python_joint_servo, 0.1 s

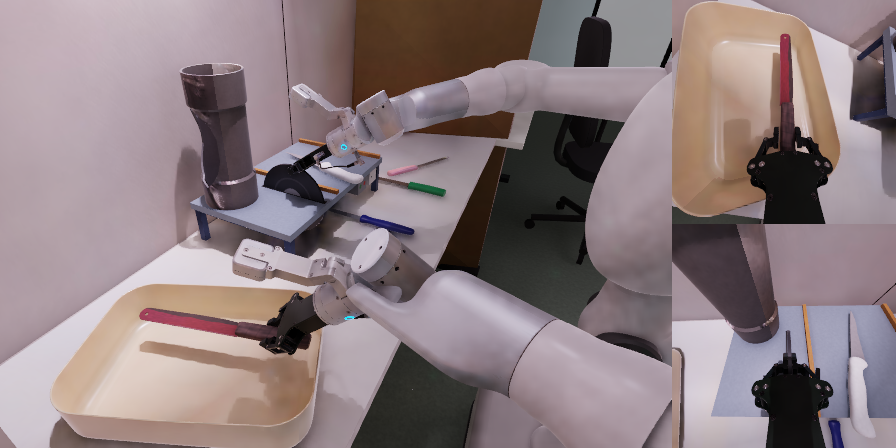R joints 88 -1 -96 -48 120 17 -54, 711 11 167, 81 -4 -58, -5 -100 0, 6. L joints -50 73 60 -104 -117 23 43, 531 370 78, 70 3 -71, 25 -95 21, 28. Camera 257 703 541, 38 -76 -54, -89 -45 0
right.servo_j([1.534, -0.012, -1.674, -0.845, 2.100, 0.294, -0.951])
right.gripper.move(0.006)
left.servo_j([-0.879, 1.276, 1.055, -1.811, -2.044, 0.395, 0.748])
left.gripper.move(0.028)

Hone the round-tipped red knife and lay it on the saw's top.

right.gripper.move(0.000)
left.servo_j([-0.878, 1.302, 1.030, -1.844, -2.095, 0.350, 0.697])
left.gripper.move(0.000)
